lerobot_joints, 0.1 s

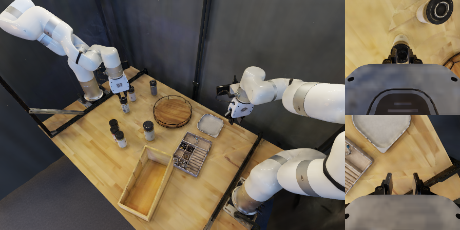R joints 156 26 -205 30 -15 53 1, 249 -329 170, 0 0 -100, 80 -61 0, 37. L joints 38 -37 -32 16 -25 50 -124, 45 273 132, 1 0 -100, 88 -47 1, 21. Camera -386 -436 895, 50 40 -77, 62 -79 0
{"right_j1.pos": 156.2, "right_j2.pos": 25.8, "right_j3.pos": -205.4, "right_j4.pos": 29.7, "right_j5.pos": -15.3, "right_j6.pos": 53.1, "right_j7.pos": 0.6, "right_grip.pos": 41, "left_j1.pos": 37.6, "left_j2.pos": -37.2, "left_j3.pos": -32.1, "left_j4.pos": 16.3, "left_j5.pos": -24.6, "left_j6.pos": 49.9, "left_j7.pos": -123.7, "left_grip.pos": 23}

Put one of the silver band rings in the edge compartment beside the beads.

{"right_j1.pos": 156.2, "right_j2.pos": 25.8, "right_j3.pos": -205.4, "right_j4.pos": 29.7, "right_j5.pos": -15.3, "right_j6.pos": 53.1, "right_j7.pos": 0.6, "right_grip.pos": 42, "left_j1.pos": 41.8, "left_j2.pos": -30.6, "left_j3.pos": -32.7, "left_j4.pos": 23.6, "left_j5.pos": -21.0, "left_j6.pos": 49.5, "left_j7.pos": -124.3, "left_grip.pos": 14}
